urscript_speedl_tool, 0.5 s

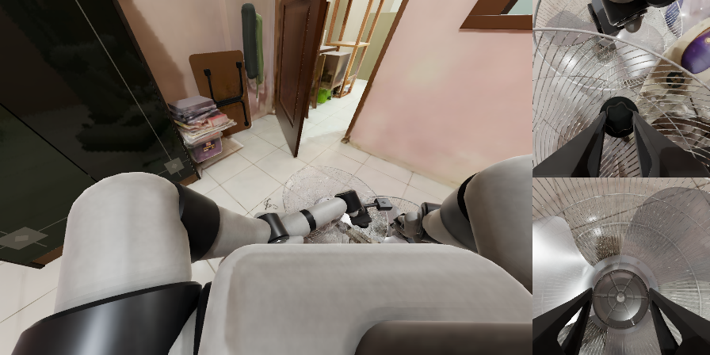R 676 709 301, 57 79 24, 39 -1 -92, 70. L 409 585 303, 61 79 -5, -9 0 -100, 33. Base. Camera 769, 0 73 69, 100 0 0

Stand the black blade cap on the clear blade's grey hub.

speedl(in_tool([0.152, 0.007, -0.017, 0.06, 0.11, -0.04]), a=5) # right
rq_move(174) # right
speedl(in_tool([0.049, -0.004, -0.113, 0.00, 0.01, -0.01]), a=5) # left
rq_move(255) # left
set_base([0.000, 0.000, 0.013])
